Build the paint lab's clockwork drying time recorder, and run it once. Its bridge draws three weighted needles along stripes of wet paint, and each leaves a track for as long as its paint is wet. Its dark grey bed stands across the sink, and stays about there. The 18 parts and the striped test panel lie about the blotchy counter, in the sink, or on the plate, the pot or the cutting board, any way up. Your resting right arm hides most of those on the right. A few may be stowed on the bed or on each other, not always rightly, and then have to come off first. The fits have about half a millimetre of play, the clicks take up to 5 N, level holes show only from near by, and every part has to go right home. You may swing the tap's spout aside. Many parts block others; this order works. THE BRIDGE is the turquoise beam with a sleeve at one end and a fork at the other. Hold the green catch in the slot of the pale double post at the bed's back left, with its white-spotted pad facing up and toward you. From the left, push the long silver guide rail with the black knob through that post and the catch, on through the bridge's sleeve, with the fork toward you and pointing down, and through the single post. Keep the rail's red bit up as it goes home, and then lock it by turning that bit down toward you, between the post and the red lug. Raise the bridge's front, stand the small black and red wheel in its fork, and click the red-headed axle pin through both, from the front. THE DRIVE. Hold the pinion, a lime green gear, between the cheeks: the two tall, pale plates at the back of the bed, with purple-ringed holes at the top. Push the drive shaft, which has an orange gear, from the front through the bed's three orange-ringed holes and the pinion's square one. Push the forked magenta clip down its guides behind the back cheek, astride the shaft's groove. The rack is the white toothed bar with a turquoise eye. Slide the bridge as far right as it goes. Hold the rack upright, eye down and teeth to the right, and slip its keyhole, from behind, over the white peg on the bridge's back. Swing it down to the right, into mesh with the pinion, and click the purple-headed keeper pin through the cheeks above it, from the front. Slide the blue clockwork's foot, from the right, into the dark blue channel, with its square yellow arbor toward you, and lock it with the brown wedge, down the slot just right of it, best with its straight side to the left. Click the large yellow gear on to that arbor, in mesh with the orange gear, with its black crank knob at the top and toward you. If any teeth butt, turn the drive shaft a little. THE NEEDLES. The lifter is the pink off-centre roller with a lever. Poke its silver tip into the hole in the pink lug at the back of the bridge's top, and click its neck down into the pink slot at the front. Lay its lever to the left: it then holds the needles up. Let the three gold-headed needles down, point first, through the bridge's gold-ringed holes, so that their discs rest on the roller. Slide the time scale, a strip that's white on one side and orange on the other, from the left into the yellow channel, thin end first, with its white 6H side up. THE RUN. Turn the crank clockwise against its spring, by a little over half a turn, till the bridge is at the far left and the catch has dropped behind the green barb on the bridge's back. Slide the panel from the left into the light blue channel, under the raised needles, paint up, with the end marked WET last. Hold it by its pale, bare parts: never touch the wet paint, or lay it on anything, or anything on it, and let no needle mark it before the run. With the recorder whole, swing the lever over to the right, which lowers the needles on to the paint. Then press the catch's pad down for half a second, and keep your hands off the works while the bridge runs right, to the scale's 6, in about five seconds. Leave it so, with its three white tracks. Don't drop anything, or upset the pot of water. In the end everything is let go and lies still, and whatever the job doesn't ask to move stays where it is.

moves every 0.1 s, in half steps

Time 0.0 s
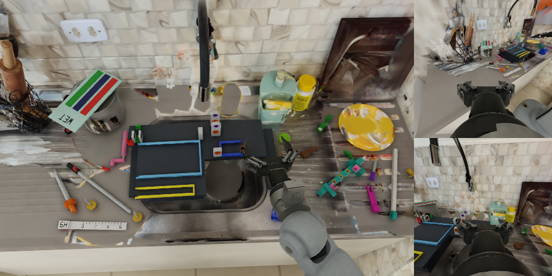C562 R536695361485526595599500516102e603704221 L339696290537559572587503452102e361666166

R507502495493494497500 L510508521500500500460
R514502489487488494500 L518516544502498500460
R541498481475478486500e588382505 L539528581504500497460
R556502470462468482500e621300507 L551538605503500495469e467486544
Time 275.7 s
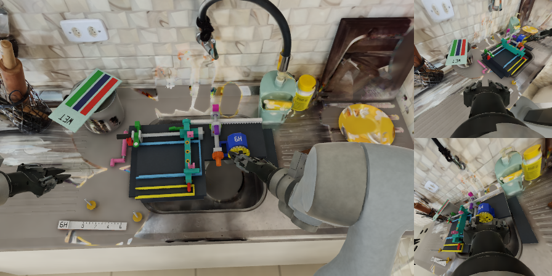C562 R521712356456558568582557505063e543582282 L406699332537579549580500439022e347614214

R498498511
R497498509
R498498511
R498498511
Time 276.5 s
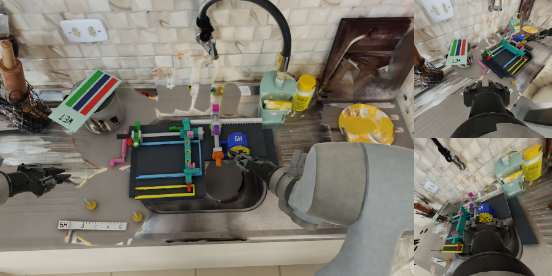C562 R520712356455558568582557505063e543582282 L406699332537579549580500439022e347614214

hold
R500500500499500504490
R498500500498500511490
R500500500498500513490
R500500500498500513490
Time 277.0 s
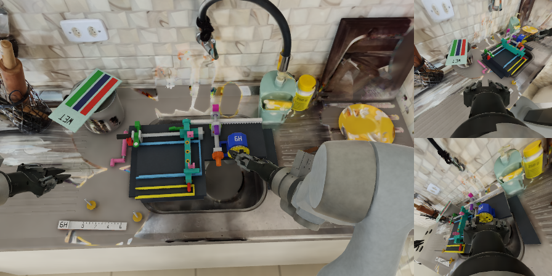C562 R520712356452556567578562504063e546584283 L406699332537579549580500439022e347614214

R500500500498502514490
R500500500498502514490
R500500500500500512490e502516514
R500500500500500512490e497516515
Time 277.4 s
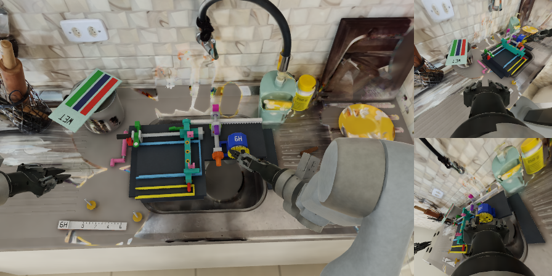C562 R520712356448552568572569504063e550586285 L406699332537579549580500439022e347614214

R500500500499500506490
hold
hold
hold
R500500500500496500490
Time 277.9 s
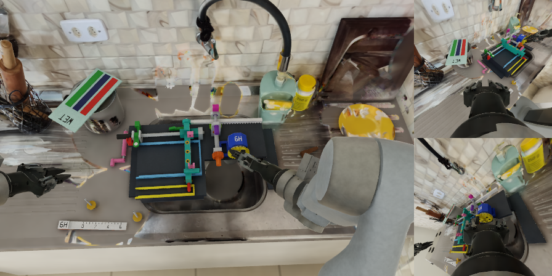C562 R520712356447551567571570504063e549587286 L406699332537579549580500439022e347614214

R500500500500494500490
hold
R496500499500496502490
R494500499e479504506
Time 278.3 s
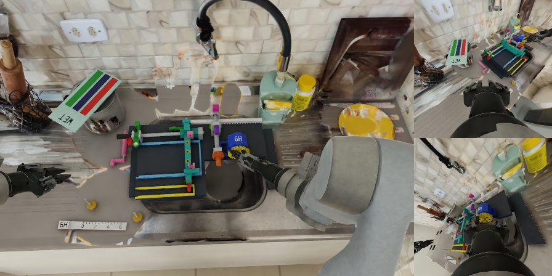C562 R520712356445551566571570506063e549587286 L406699332537579549580500439022e347614214

R492500499e477502506
R487500498
R486500498
R484500499
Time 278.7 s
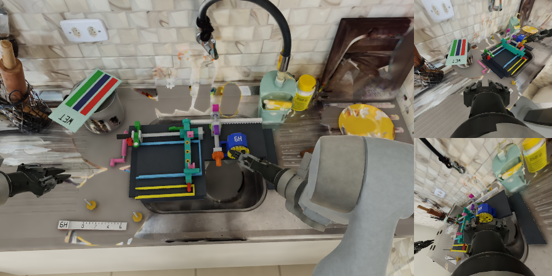C562 R520712356445551567571570505063e547588287 L406699332537579549580500439022e347614214

R482500499
R480500500
R477498498
R475498498
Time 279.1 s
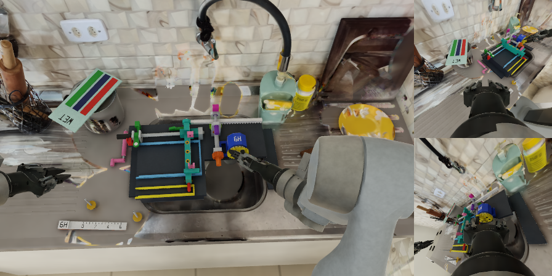C562 R519712356445551567571570505063e546588287 L406699332537579549580500439022e347614214

R473498499
R484500499
R486498498
R482498499
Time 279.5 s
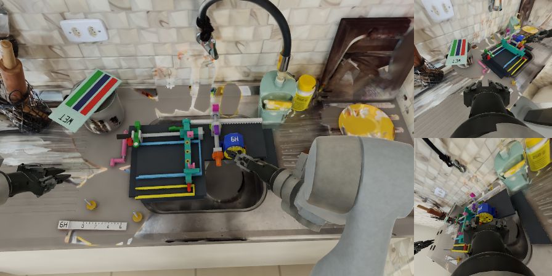C562 R517712356445551567571570505063e545588287 L406699332537579549580500439022e347614214

R480498500
R484498499
R487498498e508498497
R487498498e508498497
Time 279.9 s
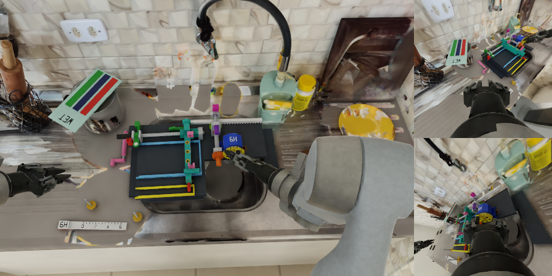C562 R517712356445551566571570505063e545587286 L406699332537579549580500439022e347614214

R488498500
R488498500
R487498498
R490498500
R490498500
R494498499498498500518
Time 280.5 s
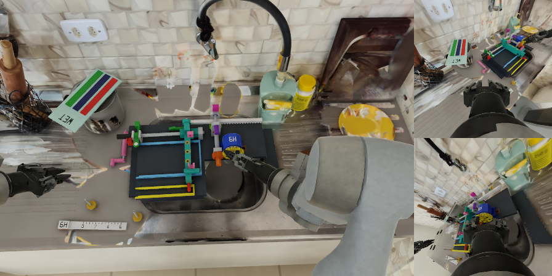C562 R516712356445551566571570505064e546587286 L406699332537579549580500439022e347614214

R498500500498500500518
R498498500500500500516
R498498500500500500505
hold
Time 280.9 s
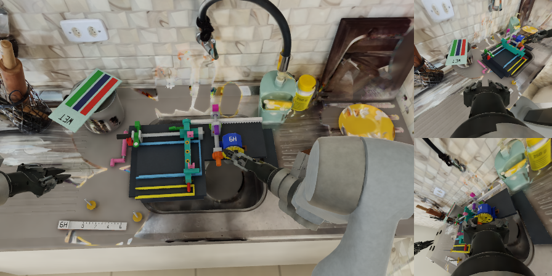C562 R516712356446551566571570504080e546587286 L406699332537579549580500439022e347614214

R496498499
R495498497
R495498497
R497500496
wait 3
R505494493
R512488486
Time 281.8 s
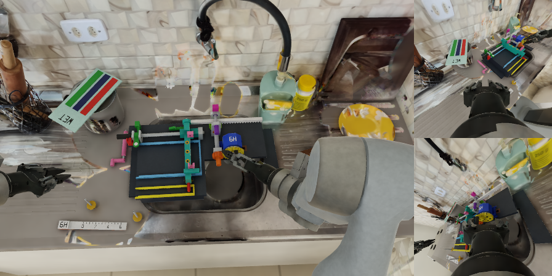C562 R516711355445551566571570505080e546586285 L406699332537579549580500439022e347614214

R532474476498502500500
R545464468494506499500
R563448489477520496500
R572438508460532491500
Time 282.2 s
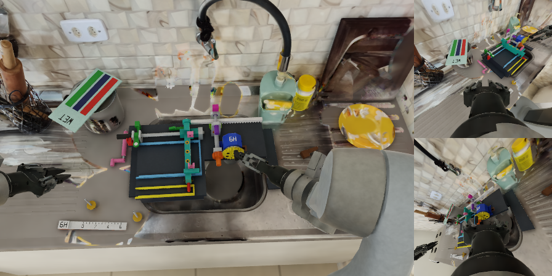C562 R526705350452562562572569487080e545577276 L406699332537579549580500439022e347614214

R584446530455536488500e494430406
R592470539453536488500e520464442
R597498546454538492500
R604522551452536490500
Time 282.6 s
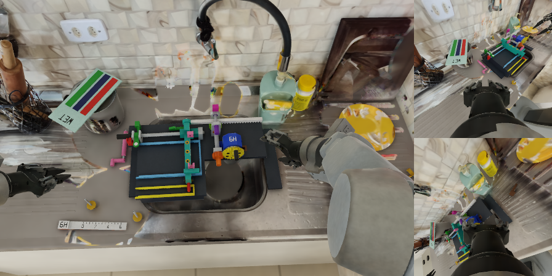C562 R545703355472586544566550444080e544571267 L406699332537579549580500439022e347614214

R616548547449536489500e533552569
R618558550451536486500e568568577
R610554550452536492500
R606552550452536492500
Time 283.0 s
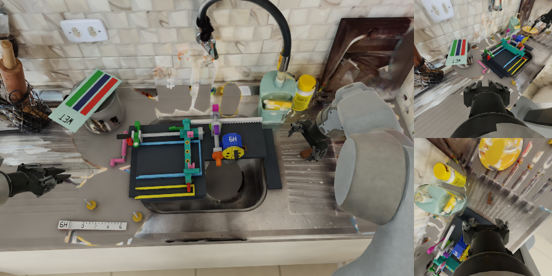C562 R568715360488599512550516415080e554585282 L406699332537579549580500439022e347614214

R589536545462530492500
R566526539474520492500e564592550
R535512528489510496500e548550520
R509504517
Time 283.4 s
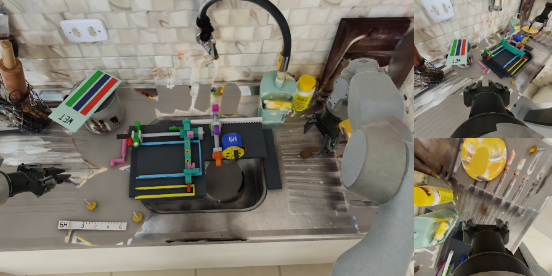C562 R579720365493600496539500408080e563599291 L406699332537579549580500439022e347614214

R501500506
hold
hold
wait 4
R502514500500502500460
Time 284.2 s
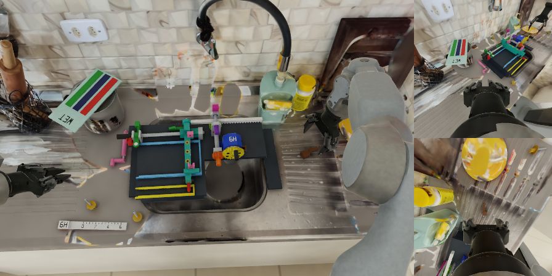C562 R580720366492600497539500408075e564600292 L406699332537579549580500439022e347614214

R502528498500504500460
R503546495500506500470e531520501
R503550493500506500489e538524499
R495544495
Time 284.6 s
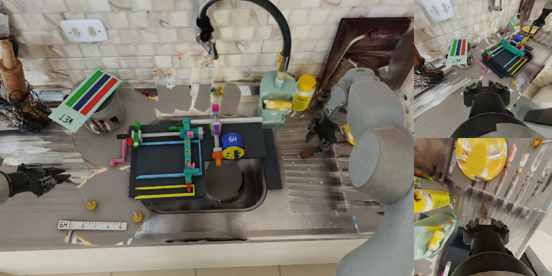C562 R580728366492600498535500406040e568604292 L406699332537579549580500439022e347614214

R495526497
R498522498
R500522500e530516495
R500522498e535516494
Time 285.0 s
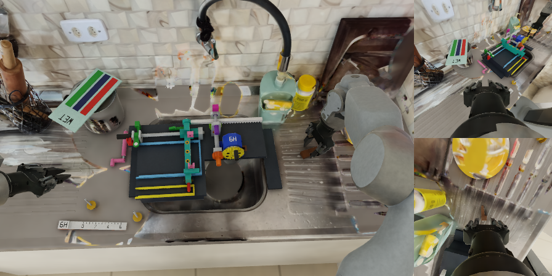C562 R580733365493600497535500406040e571607293 L406699332537579549580500439022e347614214

R494516501
R494512501
R498512500
R498514500e520512497
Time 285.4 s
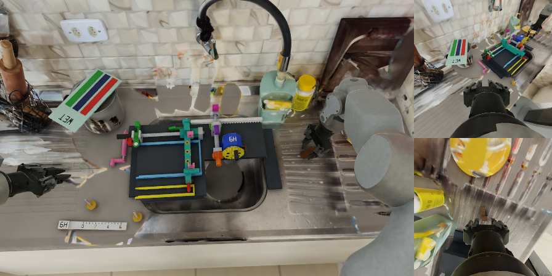C562 R580736365492600497535500406040e573608293 L406699332537579549580500439022e347614214

R498516500e526514495
R496508501
hold
hold
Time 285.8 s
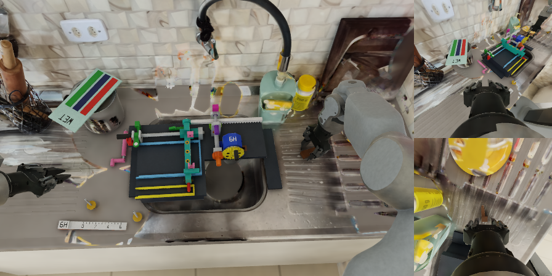C562 R579737365492600497535500406040e576610292 L406699332537579549580500439022e347614214

hold
R500500500500502500461
R500500500500502500461
R500498500500500500473
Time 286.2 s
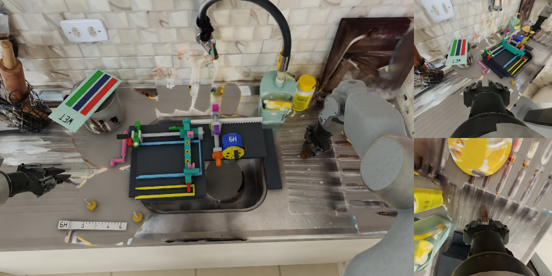C562 R580737365492600497534500406023e576610292 L406699332537579549580500439022e347614214

R500500500500500500478
R500500500500500500478
R500500500500500500478
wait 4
R500484500 L516494497503504491500
R500470500 L532486496505508483500
R487444498 L561474491508516466500e513464506
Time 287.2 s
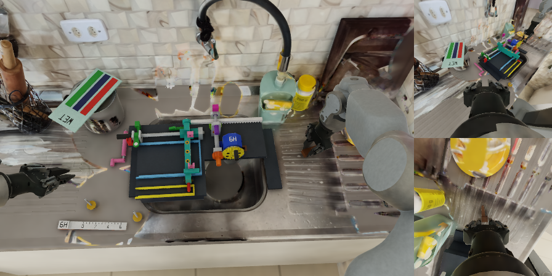C562 R579733365492600497534500406023e576607290 L412696332548573549576494435022e347615214

R476430490 L585464487512524451500e516456522
R441424478499502504490e508446462 L586466483511526449500
R411428465497502509490e503444461 L592466482513524445500
R391432458497502517490 L596462481512524443500e467606520
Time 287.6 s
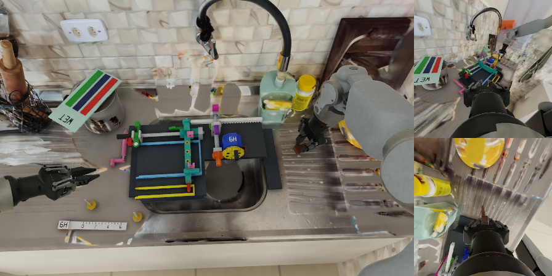C562 R566719360487599496532501405023e577598284 L432687328580543542555475420022e346617218

R395432456493504517490 L600456482512526443500e467652522
R395432456490506524490 L585458487511522449500
R437460475495504515490 L552470495508514464500
R441462476495504517490 L563476491508518464500e524456603
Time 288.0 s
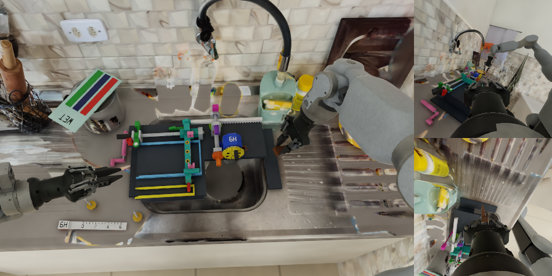C562 R549707353474596492529500404023e578591278 L449678325595510530532466411022e345630230

R414446462489510530490 L585466487512524453500
R395430460487512539490 L596472481512526451500
R397432457484514546490e528498477 L569482488508518464500
R397434457482514550490e533506480 L543490492504512477500
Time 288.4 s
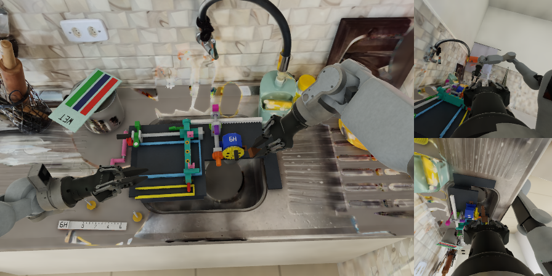C562 R527694345445582486520497402023e584591274 L465672321597479515507467406022e352629254

R405438458481516552490 L516494501502506489500e506530521
R405436458479518556490 L506500501e496524499
R409442457478518559490 L497500505
R413448458478516559490
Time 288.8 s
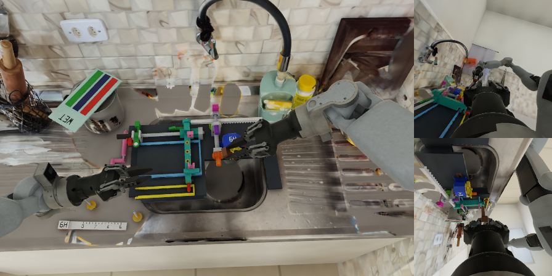C562 R507680337415551486509489401023e594598270 L466671321596476513504467406022e353632256

R418450460476516561490
R422452461476516561490
R428458462476518559490 Le492514491
R428458462476518559490 Le492516489
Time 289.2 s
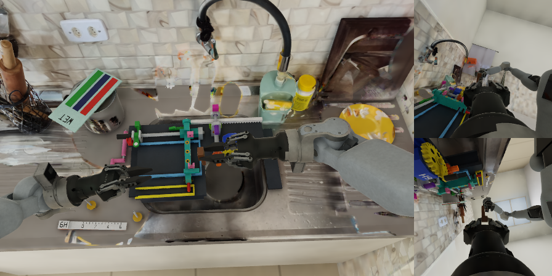C562 R491669331400507495503476403023e603611269 L466672321596476513505467406022e352633255

R437462464479514554490
R445470467480510548490
R464480478485508533490
R476492482491504520490e514552502
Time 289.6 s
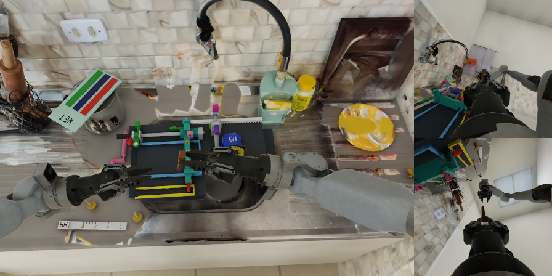C562 R482662327403478504504467406023e606622272 L466672321596476513505467406022e352634255

R488494492495502509490e515536495
R497498496
hold
hold
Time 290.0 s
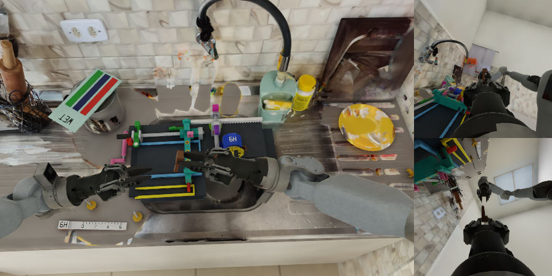C562 R481662326403476505504465406023e607626272 L466672321596476513505467406022e352634255

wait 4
L513494504
L526488508498502500500
L544480507
L546478506496502501500
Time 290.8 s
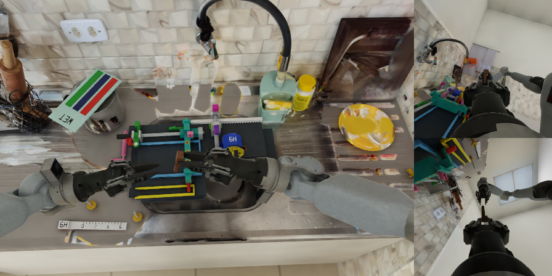C562 R481662326403476505504465406023e607626272 L471670324596477513505466406022e353633257

L543480503
L527486501e504504510
L524490500e503508508
L522494500
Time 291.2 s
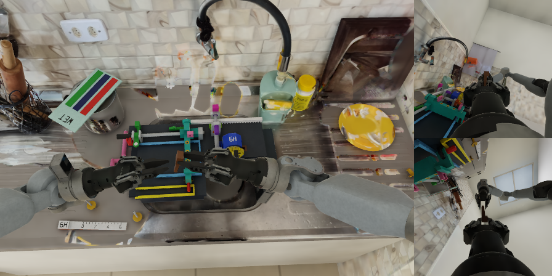C562 R481662326403476505504465406023e607626272 L477667325596477513505465406022e355633260

L524494496
L520494497
L516494497500502500500
L514494500
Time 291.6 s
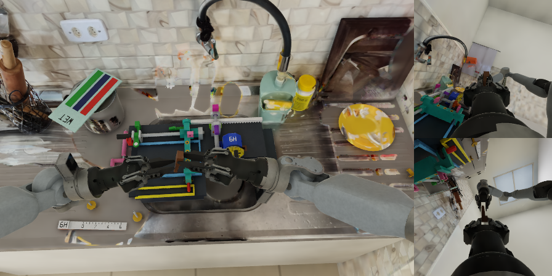C562 R481662326403476505504465406023e607626272 L480667325597478513504465406022e356632261

L514494500
L514494500
L514494498
L510496498e500508502
